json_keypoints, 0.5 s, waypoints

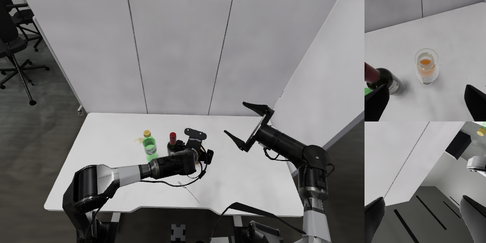R 263 -185 466, 64 77 -2, -65 52 -55, 99. L 282 -68 252, 66 -20 -72, -31 -95 -2, 98. Camera -120 -18 898, 65 1 -76, 3 -100 1
{"right": {"points": [185.9, -277.0, 468.8, 301.1, -216.0, 498.9, 224.4, -153.8, 433.4]}, "left": {"points": [202.1, -44.3, 338.5, 263.3, -124.6, 250.6, 299.8, -12.1, 252.9]}}

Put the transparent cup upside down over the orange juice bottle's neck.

{"done": true}
